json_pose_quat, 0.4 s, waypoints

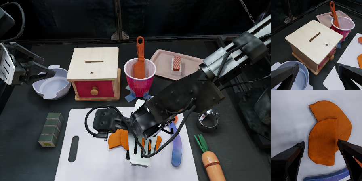R -69 -48 35, 20 20 -96, 97 -16 17, 63. L 88 183 177, 49 -66 -57, -78 -62 5, 63. Camera -315 -37 537, 65 -3 -76, -4 -100 0
{"right": {"position": [-0.069, -0.048, 0.035], "rotation": [0.010, -0.748, -0.649, -0.141], "gripper": 0.063}, "left": {"position": [0.088, 0.183, 0.177], "rotation": [0.223, 0.803, -0.371, 0.409], "gripper": 0.063}}

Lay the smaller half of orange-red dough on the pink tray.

{"right": {"position": [-0.066, -0.055, 0.022], "rotation": [-0.002, -0.748, -0.649, -0.136]}, "left": {"position": [0.087, 0.183, 0.177]}}
